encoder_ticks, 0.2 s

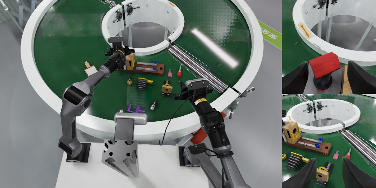R joints 17 42 -42 -2 28 2, 254 -226 290, 90 22 -36, 25 -97 2, 36. L joints -30 118 -99 53 36 -73, 543 101 180, 84 5 -54, 12 -99 8, 54. Camera -145 -39 921, 47 1 -88, 4 -100 1
2239,2523,1571,2022,2364,2071,36,1704,3389,924,2654,2457,1222,54

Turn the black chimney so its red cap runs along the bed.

2239,2523,1571,2022,2364,2071,37,1661,3457,815,2755,2623,1125,55
